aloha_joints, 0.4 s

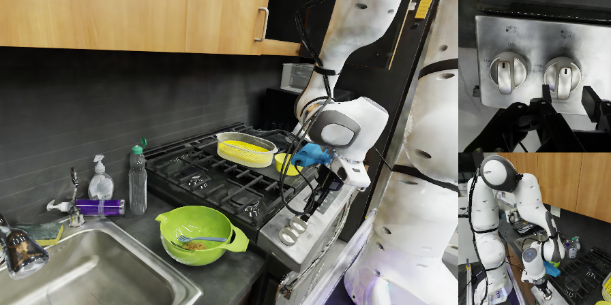R joints 2 5 -26 -167 115 170 34, 223 -151 85, 24 4 -97, 12 -99 -1, 40. Camera 17 528 522, 55 -74 -38, -77 -63 11
[0.032, 0.090, -0.458, -2.912, 2.008, 2.965, 0.594, 0.45]

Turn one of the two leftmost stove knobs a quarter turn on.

[0.041, 0.207, -0.458, -2.852, 2.118, 2.898, 0.497, 0.45]
